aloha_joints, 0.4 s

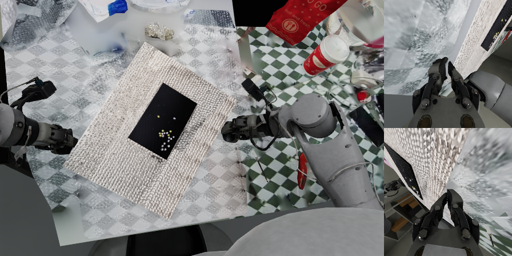R joints -80 -72 75 -92 -33 23 73, 347 -95 11, 10 59 -80, -19 -78 -60, 0. L joints 73 -40 -61 -75 -1 -15 -67, 320 295 17, 0 -62 -79, -6 -79 62, 0. Camera 146 207 739, 27 -27 -93, -8 -96 26
[1.279, -0.704, -1.068, -1.310, -0.009, -0.255, -1.170, 0.00, -1.395, -1.261, 1.307, -1.608, -0.578, 0.396, 1.269, 0.00]

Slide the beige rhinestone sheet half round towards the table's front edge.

[1.468, -0.606, -1.077, -1.540, -0.010, -0.165, -1.074, 0.00, -1.218, -1.287, 1.232, -1.440, -0.547, 0.431, 1.205, 0.00]
